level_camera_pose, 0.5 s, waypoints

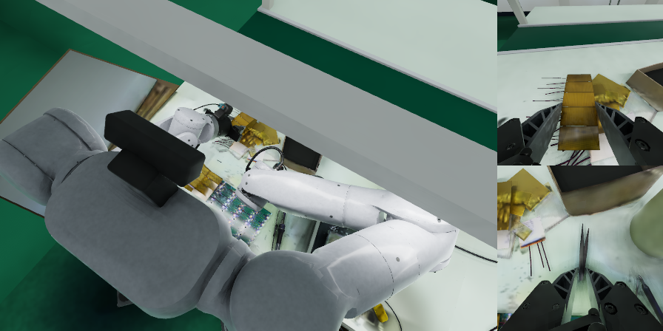R 61 804 296, 16 93 32, 78 9 -63, 10. L -37 761 499, 50 68 54, 74 -1 -67, 51. Camera 820, 0 91 42, 100 0 0
R515701324516593532578509437010 L491690375550568554574499433051

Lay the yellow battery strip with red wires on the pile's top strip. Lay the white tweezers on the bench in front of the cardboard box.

R515702324516593532577509437020 L495697379541568561582500443064
